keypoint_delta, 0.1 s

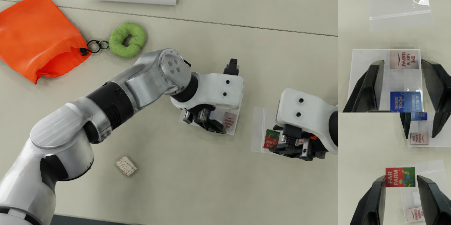R 168 610 195, -58 80 13, 26 4 97, 31. L 100 671 251, 65 74 -18, -27 0 -96, 41. Camera 689, 0 93 36, 100 0 0

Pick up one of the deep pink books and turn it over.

R485505511503500511498499490 L494479497493502491500501498
